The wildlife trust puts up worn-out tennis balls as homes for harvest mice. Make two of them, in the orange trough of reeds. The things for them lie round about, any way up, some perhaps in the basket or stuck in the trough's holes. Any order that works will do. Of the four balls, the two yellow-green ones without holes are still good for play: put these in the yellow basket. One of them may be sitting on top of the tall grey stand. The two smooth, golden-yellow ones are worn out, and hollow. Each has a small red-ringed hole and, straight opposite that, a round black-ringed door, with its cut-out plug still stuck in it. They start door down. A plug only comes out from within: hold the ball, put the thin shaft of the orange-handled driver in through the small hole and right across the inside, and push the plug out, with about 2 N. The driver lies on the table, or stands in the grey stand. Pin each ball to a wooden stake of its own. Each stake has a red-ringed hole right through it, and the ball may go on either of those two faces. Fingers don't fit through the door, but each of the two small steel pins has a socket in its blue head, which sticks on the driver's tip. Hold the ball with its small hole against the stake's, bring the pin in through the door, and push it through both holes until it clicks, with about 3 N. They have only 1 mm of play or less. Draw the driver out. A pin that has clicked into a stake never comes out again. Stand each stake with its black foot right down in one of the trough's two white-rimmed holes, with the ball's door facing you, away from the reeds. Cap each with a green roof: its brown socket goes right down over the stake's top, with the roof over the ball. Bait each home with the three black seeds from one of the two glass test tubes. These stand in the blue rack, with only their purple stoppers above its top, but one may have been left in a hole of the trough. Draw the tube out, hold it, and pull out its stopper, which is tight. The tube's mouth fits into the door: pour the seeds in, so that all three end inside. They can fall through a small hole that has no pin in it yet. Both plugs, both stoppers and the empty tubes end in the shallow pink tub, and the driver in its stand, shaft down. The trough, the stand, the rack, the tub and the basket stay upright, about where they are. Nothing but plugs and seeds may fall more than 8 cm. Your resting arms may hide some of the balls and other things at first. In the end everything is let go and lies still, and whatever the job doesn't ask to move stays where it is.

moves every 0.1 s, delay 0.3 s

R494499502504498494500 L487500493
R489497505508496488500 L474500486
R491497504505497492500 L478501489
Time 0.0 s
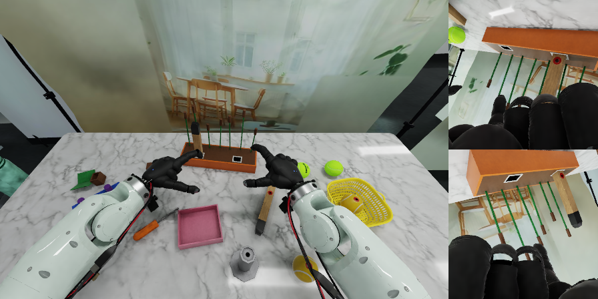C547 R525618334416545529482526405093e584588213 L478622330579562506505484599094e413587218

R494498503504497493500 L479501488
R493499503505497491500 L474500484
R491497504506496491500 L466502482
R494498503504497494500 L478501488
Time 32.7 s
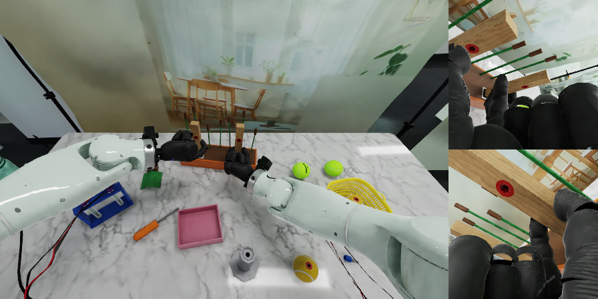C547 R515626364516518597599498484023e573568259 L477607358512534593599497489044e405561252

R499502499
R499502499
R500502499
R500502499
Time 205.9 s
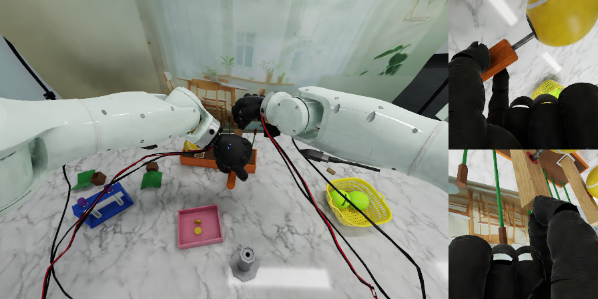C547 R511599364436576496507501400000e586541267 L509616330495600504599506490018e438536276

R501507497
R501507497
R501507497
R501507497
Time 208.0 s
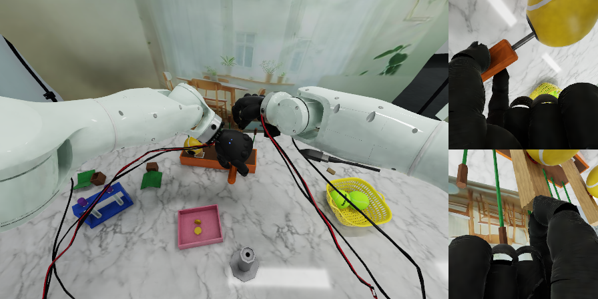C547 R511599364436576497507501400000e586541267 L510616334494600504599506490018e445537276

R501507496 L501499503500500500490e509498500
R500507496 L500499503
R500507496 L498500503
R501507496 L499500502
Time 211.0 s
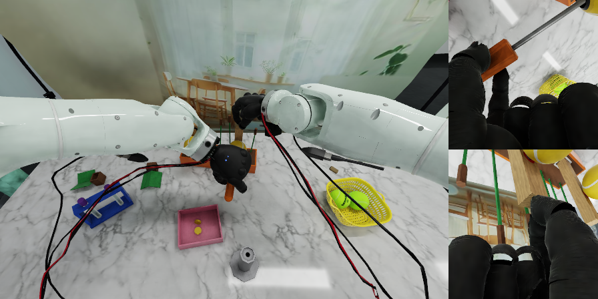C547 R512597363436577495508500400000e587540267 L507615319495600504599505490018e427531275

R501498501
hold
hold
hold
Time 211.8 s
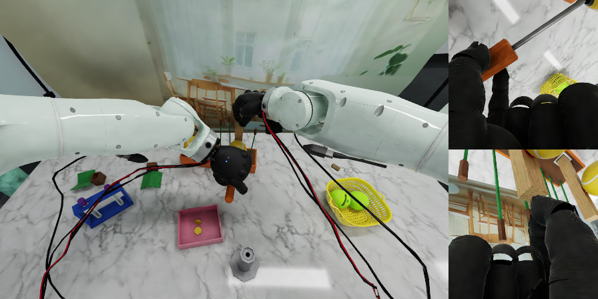C547 R512596363436577495507500400000e588540267 L508616319495600504599505490018e428530275

R500488500 L500498491497498499490
R500475500 L499496481495496497490
R499479501 L498495480490493494490
R499492501 L500494484487491492490
L500495487486491493490
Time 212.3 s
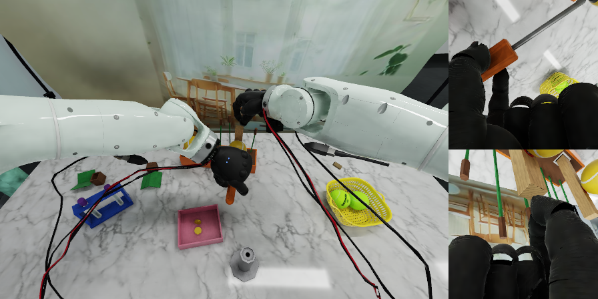C547 R512593363436577495507499400000e588539267 L508615316496600501600504492018e426530275

L501495487486491492490
R500502499 L501494488486490492490
R500502499 L500495487485490492490
L501494486486491492490
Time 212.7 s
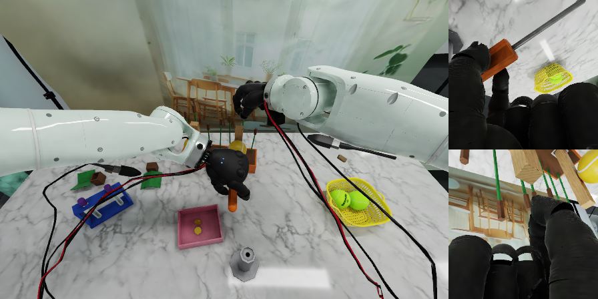C547 R512589364436577496507500400000e589537267 L509612310509598483600492505018e420533272

L501495486486491492490
L502494487486491492490
L501494487486491493490
L501494487486491492490
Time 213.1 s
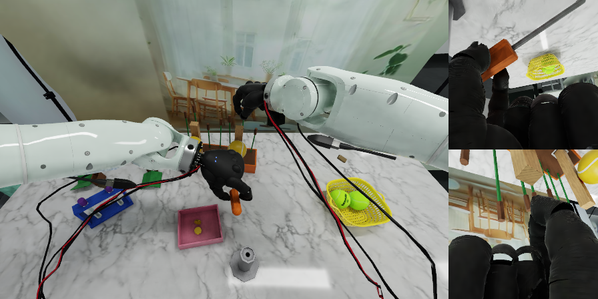C547 R512589364436577496507500400000e589537267 L510609305524591466596483522018e415536270

L501494487486490492490
L502494487485490492490
L502493486486491492490
L502494486486491492490
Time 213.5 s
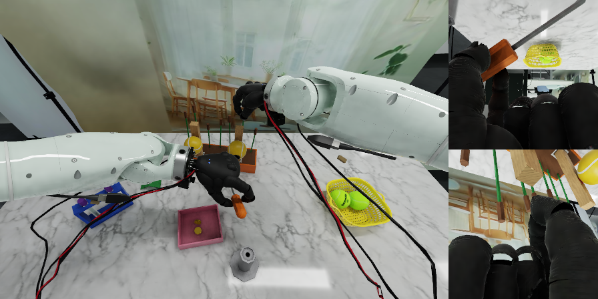C547 R512589364436577495507500400000e589537267 L511605300540578453589478539018e410539267

L502494486486491492490
L502494486486491492490
L502493486485491492490
L502493486485491492490
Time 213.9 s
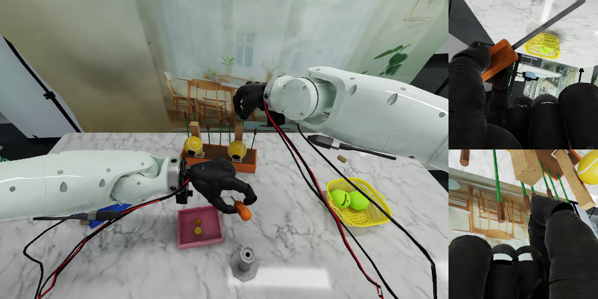C547 R512589363436577495507500400000e589537267 L512602296556561445580477556018e405543263

L502494486486491492490
L503494486486490492490
L503493485486490492490
L503493484486491491490
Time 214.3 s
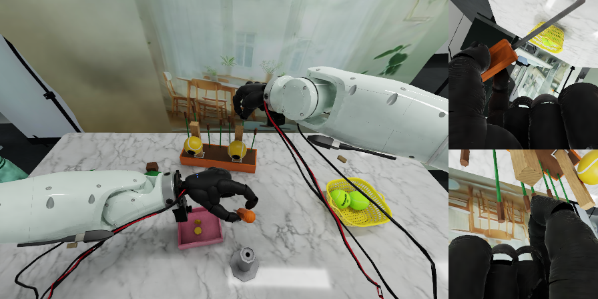C547 R512589363436577495507500400000e589537267 L513599291571542443568482571018e401546258

L503493485485491491490e492514484
L503494485485491492490e492514484
L503494485486491492490
L503495484487492492490
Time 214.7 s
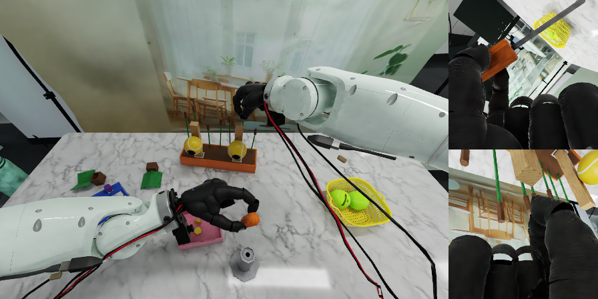C547 R512589363436577495507500400000e589537267 L515595286583521448555490583018e398549254

L503497485488493493490
L503499488492495495490
L502503492496498498490
L501506496
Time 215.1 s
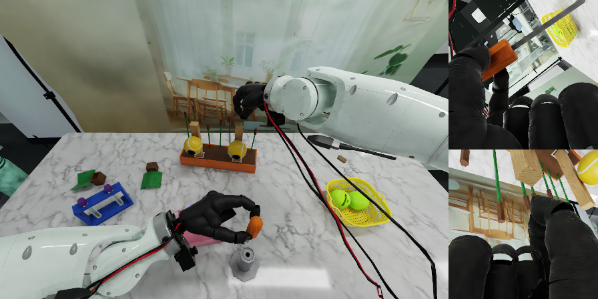C547 R512589363436577495507500400000e589537267 L516593281590502457543502590018e396554249

L500507497
L500508498
L500509497
L500507498
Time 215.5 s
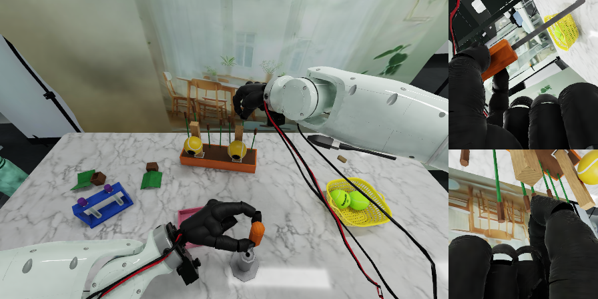C547 R512589363436577495507500400000e589537267 L517594279592497460540505591018e396556247

L500504498
hold
hold
hold
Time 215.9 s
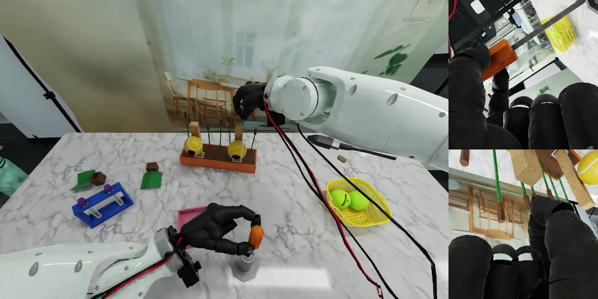C547 R512589363436577495507500400000e589537267 L517597278592497460540505592018e397557247

L501503499
L501506499
L500508500
L500508500
L500507500
L500507499
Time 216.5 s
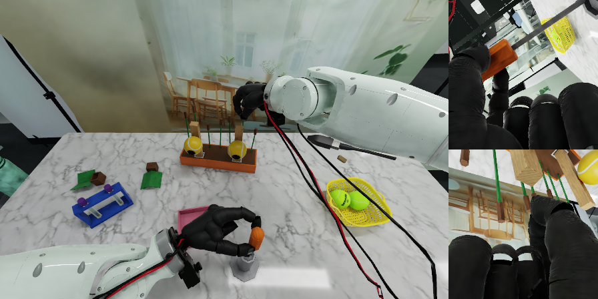C547 R512589363436577495507500400000e589537267 L517598278592497460540505591018e398558247

L500508500
L500500500
L500500500500500500490
hold
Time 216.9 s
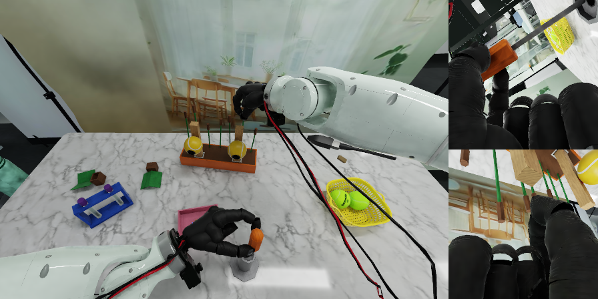C547 R512589363436577495507500400000e589537267 L517600278592496460540505591018e399559248

hold
hold
hold
L498501499
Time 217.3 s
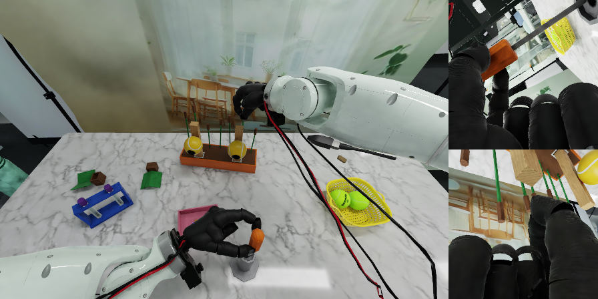C547 R512589363436577495507500400000e589537267 L517600278591495460540505591018e399560248

L497501497502500501490
L496501497
L496501497502500501490
L497503497
L497504497502499501490
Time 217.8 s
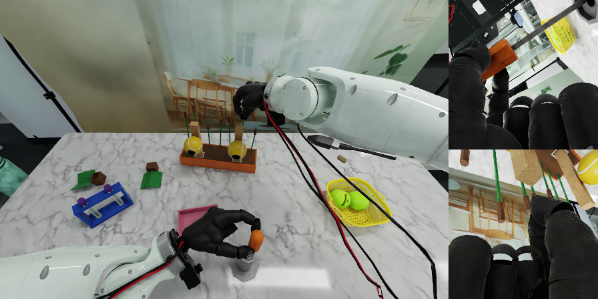C547 R512589363436577495507500400000e589537267 L517600277591496460541503591018e398559247

L498507498
L499508499
L500506500
L501506499
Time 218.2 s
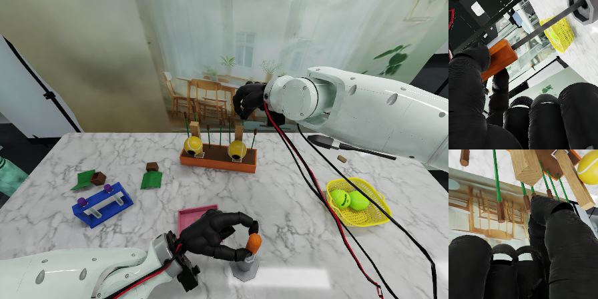C547 R512589363436577495507500400000e589537267 L516601277592499460540501592018e398559247

L501507499
L500506500
L500505500
L500506499
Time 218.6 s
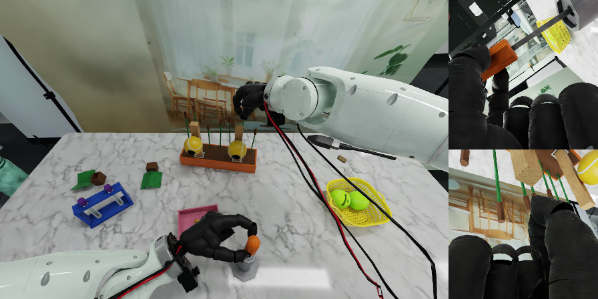C547 R512589363436577495507500400000e589537267 L516604277592499460540501592018e399561247

L501505499
L501506500
L500507499
L500506499
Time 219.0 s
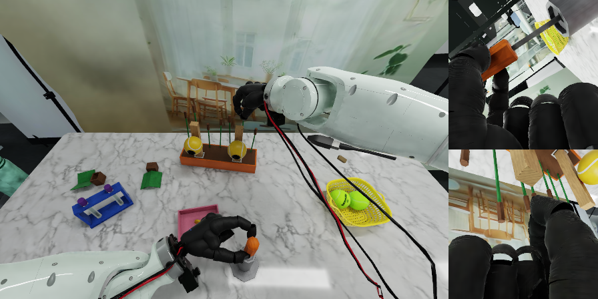C547 R512589363436577495507500400000e589537267 L515606277592499460540501592018e400562247

L500505500
L501506499
L500506499
L500506499
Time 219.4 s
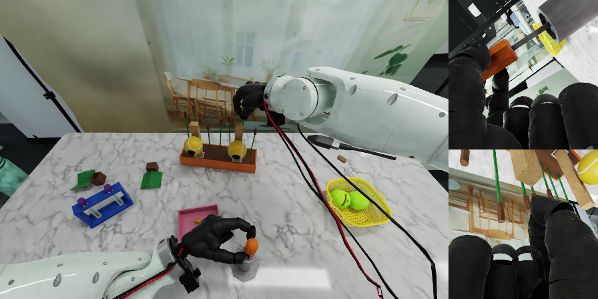C547 R512589363436577495507500400000e589537267 L515608277592499460540501592018e401563247

L500507499
L501506499
L501506499
L501506499
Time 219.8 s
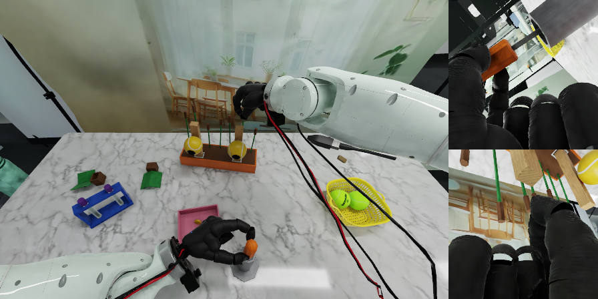C547 R512589363436577495507500400000e589537267 L515611277592499460540501592018e402564247

L500506499
L500506499
L500507499
L500506499
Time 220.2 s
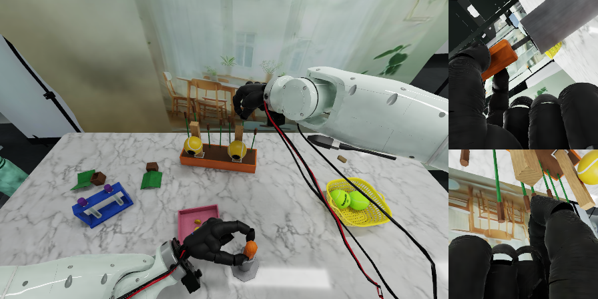C547 R512589363436577495507500400000e589537267 L516613277592499460540501592018e403566247

L500506500
L501507500
L501506499
L500505499
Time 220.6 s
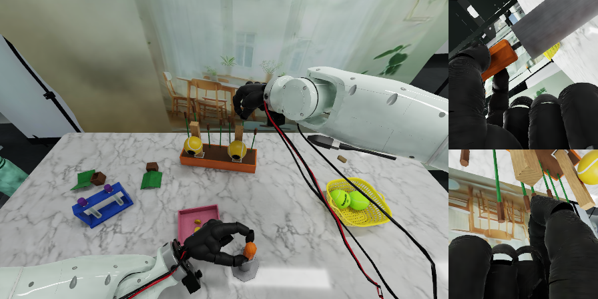C547 R512589363436577495507500400000e589537267 L516616277592499460540501592018e405567247

L500505499
L500503499
hold
hold
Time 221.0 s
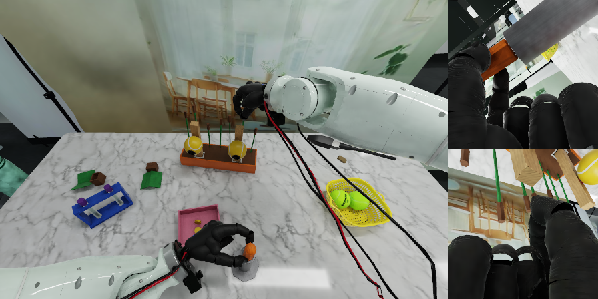C547 R512589363436577495507500400000e589537267 L516618277592499460540501592018e406568247

hold
L500500499500501499536
L500500499500501499536
L500500500500500500523
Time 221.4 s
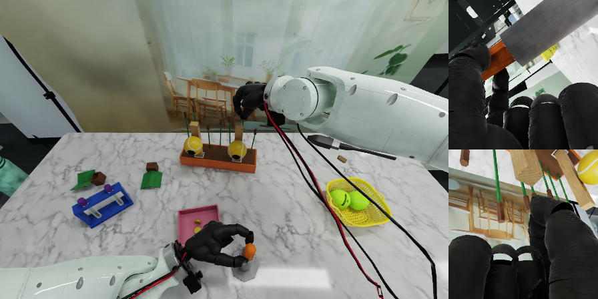C547 R512589363436577495507500400000e589537267 L516618277592499460540501592018e406568247

hold
hold
hold
hold
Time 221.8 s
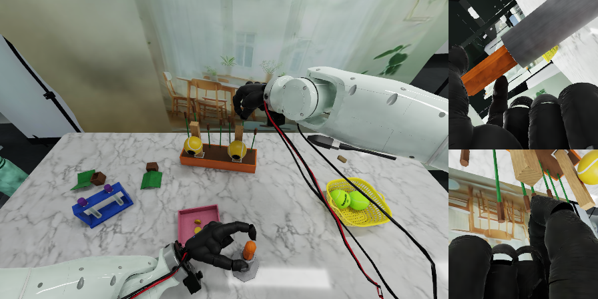C547 R512589363436577495507500400000e589537267 L516619277592499460540501592047e406568247

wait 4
L487500506
L473501512
L465502517502499505500
L465500517503499509500
L466497516504498509500
L481498510503499505500
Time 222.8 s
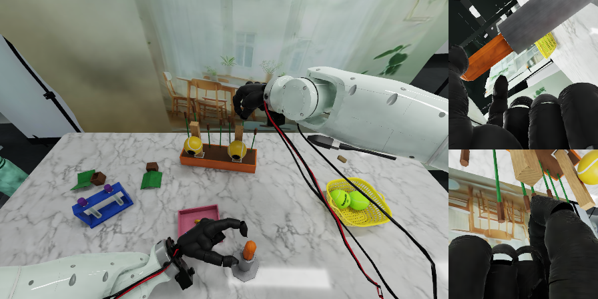C547 R512589363436577495507500400000e589537267 L509619280591499460540501591047e403566246

L481498509502499505500
L473497511502499508500
L465497516504498510500
L479497511503499506500e488491491
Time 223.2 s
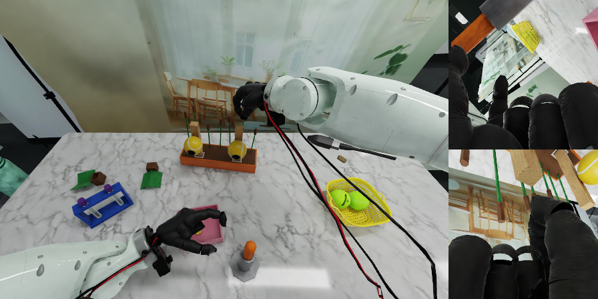C547 R512589363436577495507500400000e589537267 L498618285592510461539501592047e396559245

L480497510502500505500e490492491
L474497512503499507500
L466496516504498509500
L480496511503499506500
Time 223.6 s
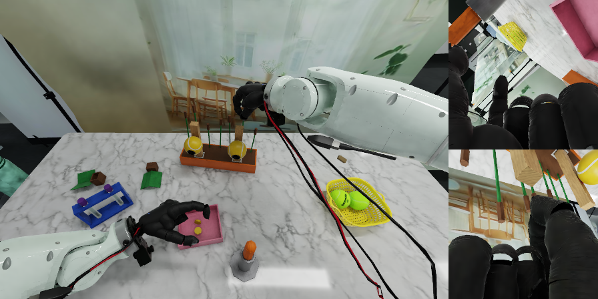C547 R512589363436577495507500400000e589537267 L487618289590521463537502593047e390553242

L480497511503499506496
L474497512503499508500
L466496517504498509500
L479497511503499505500
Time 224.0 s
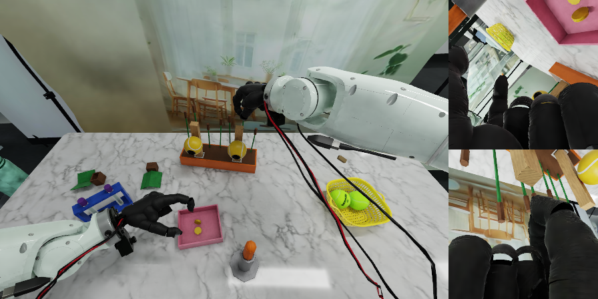C547 R512589363436577495507500400000e589537267 L477617294588531465536502593047e386548238

L479497511502499506500
L472497512503499508500
L466495517504498509500
L479498511502499506500
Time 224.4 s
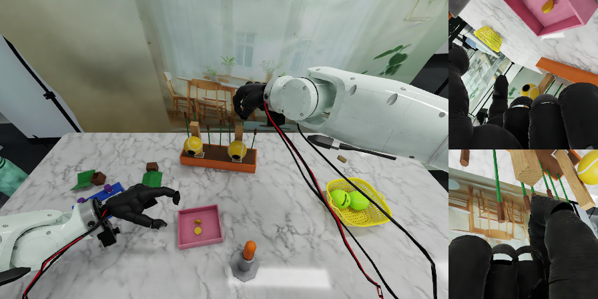C547 R512589363436577495507500400000e589537267 L466616298585541468534503594046e383543235

L479497512503499506500
L472497513503500508500
L465495517504498509500
L478496512503499506500e497498493
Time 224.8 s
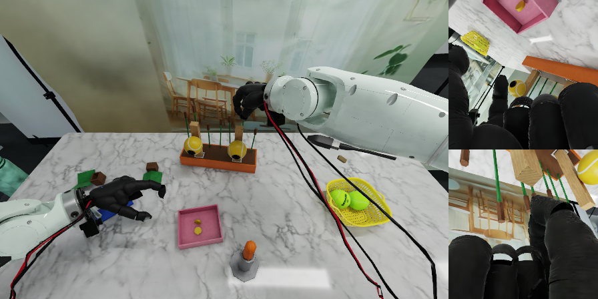C547 R512589363436577495507500400000e589537267 L456615303581551471533503595046e380540233

L478497511503499506494
L472498513503499508494
L465498516503498509500
L479496512503499505500
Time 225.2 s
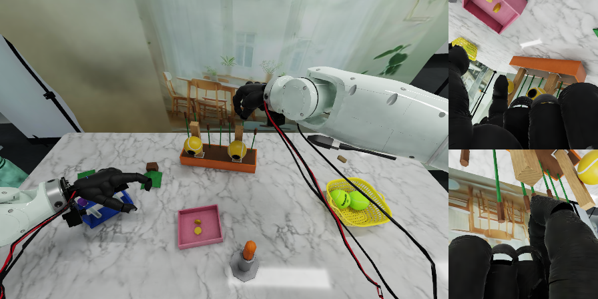C547 R512589363436577495507500400000e589537267 L446614308575560474532502595044e379537230

L479497511503499506500
L472497513503499508500
L465495517504498509500
L478497511503498506500
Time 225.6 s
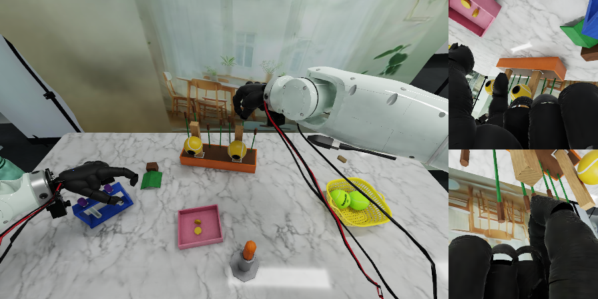C547 R512589363436577495507500400000e589537267 L435614312569569477530502595040e378536229

L479497511502499506500
L474498512502499508500
L472497515503498507500
L478498511503499506500
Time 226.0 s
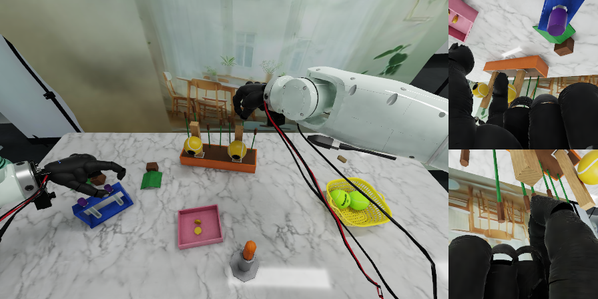C547 R512589363436577495507500400000e589537267 L425613317562576481528501596040e378534229

L483501509502499505500
L488503508502500503500
L490504507502500503500
L492504505
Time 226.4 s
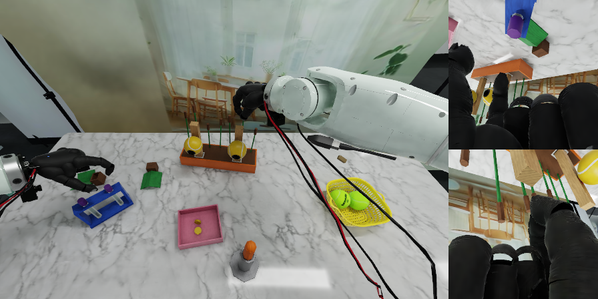C547 R512589363436577495507500400000e589537267 L415613321554582484527501596040e378534229

L493504504500499502500
L494504503500500502500
L494504503501500502500
L494504503501500502500
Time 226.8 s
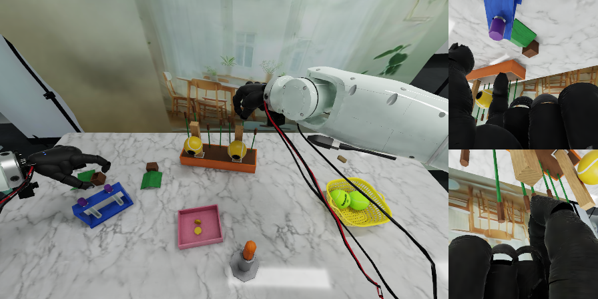C547 R512589363436577495507500400000e589537267 L411613323552585486526500597040e378534231

L495504502
L497503501
L499502500
hold
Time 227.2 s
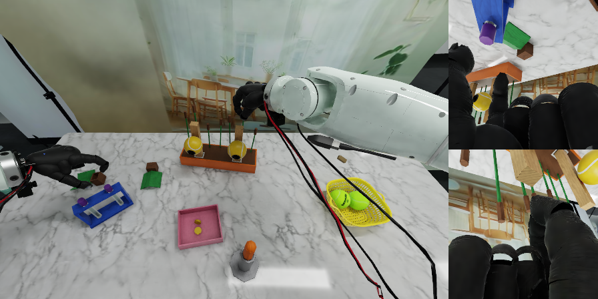C547 R512589363436577495507500400000e589537267 L408615325549586487526499597040e379535232

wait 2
L505510499
L509518498499500501500
L509517497
L508513498
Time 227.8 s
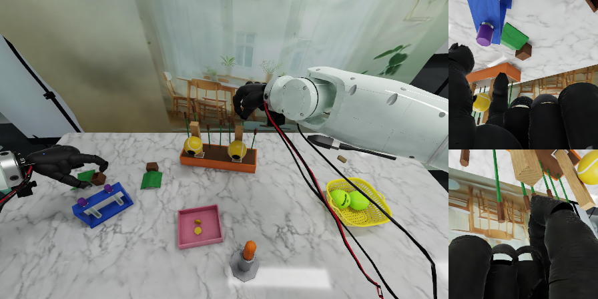C547 R512589363436577495507500400000e589537267 L408615325549586488526499597040e379535232

L507512499
L506511498
L504509499
L502506499
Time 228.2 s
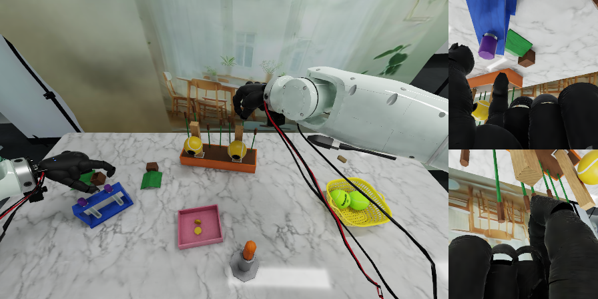C547 R512589363436577495507500400000e589537267 L411621324549586487526500597040e380537234

L502506499
L502506500
L503507499
L503507499
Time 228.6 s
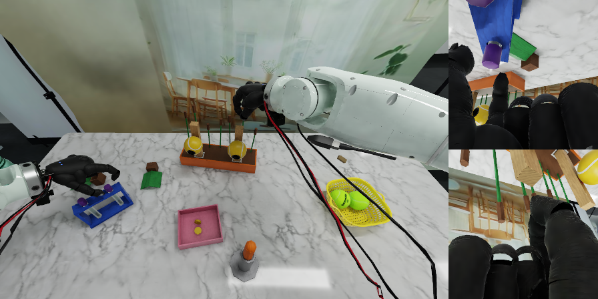C547 R512589363436577495507500400000e589537267 L413624324549586487526500597040e381539235

L502505499500499501462
L501502500500500501462
L501500500500500500490
L500500500500500500490
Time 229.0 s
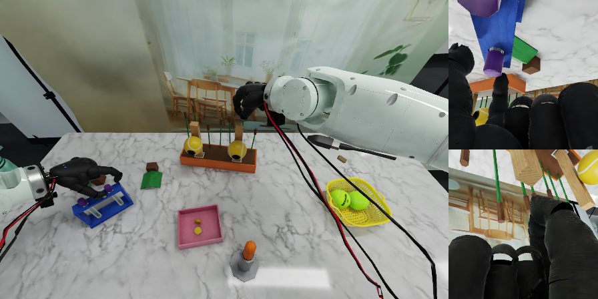C547 R512589363436577495507500400000e589537267 L414627324549586487526500597027e381539235

L500500500500500500490
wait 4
R498490494499503504500 L500494500
R496480489497506508500 L500488500
R494473486497506511500 L500478501
R493472485498506512500 L500472502
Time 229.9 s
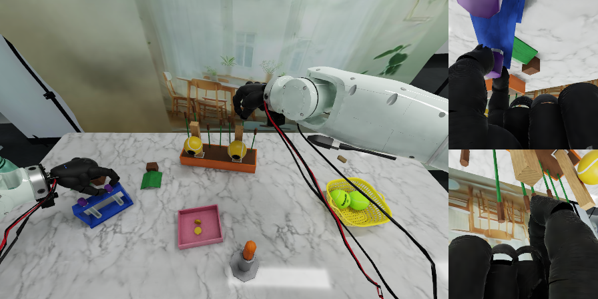C547 R512589363435576496506500400000e590537266 L414627323548587487526501597014e381539235

R494472485497507512514 L500470503
R493472484497507512505 L501470502
R493471484498506512500 L501470502
R493472483497506512500 L501469502
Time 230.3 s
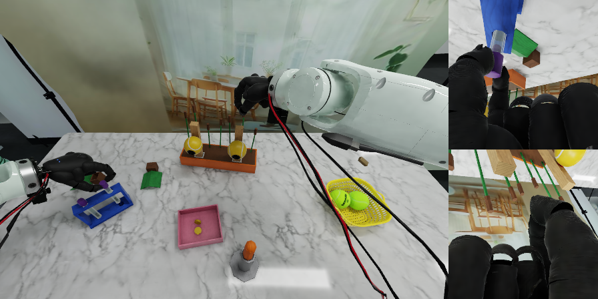C547 R510579358424565500496495400001e595537263 L414619323548587486526501597014e379536232

R494471483497507512508 L501469502
R493471483497507512508 L501469502
R492473481497507512507e506513490 L507470502504499498490
R492474479498507512506e505516490 L513471503507498496490
